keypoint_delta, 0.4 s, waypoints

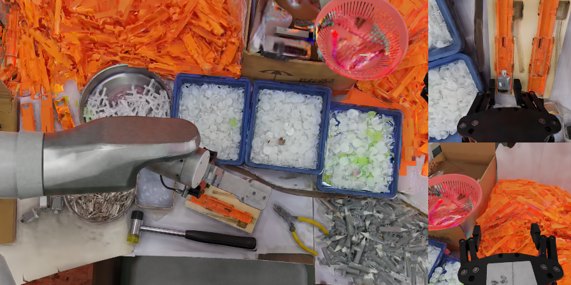R 377 818 318, -15 28 95, 99 -2 17, 70. L -13 1026 204, 17 98 10, -37 16 -91, 26. Camera 1062, 0 97 25, 100 0 0

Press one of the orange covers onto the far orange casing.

L474475510498500505502501493
